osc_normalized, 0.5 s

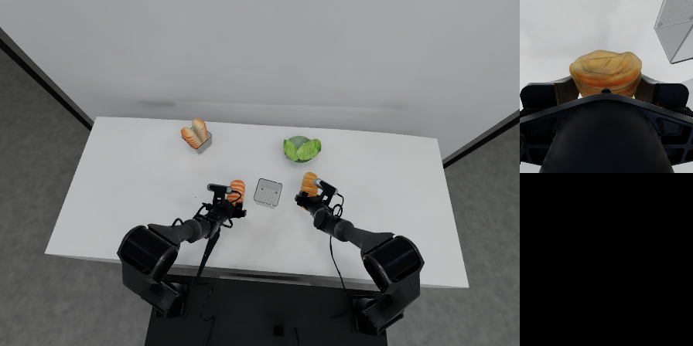R 366 -130 104, 61 12 -78, 20 94 29, 62. L 320 150 104, 57 -26 -78, 15 97 -21, 52. Camera 51 44 1047, 39 2 -92, 7 -100 1

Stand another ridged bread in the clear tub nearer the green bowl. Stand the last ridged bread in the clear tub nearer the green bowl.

[0.007, 0.112, 0.151, 0.431, 0.263, -0.248, -0.01, 0.100, -0.103, 0.155, -0.241, 0.351, 0.350, 0.22]
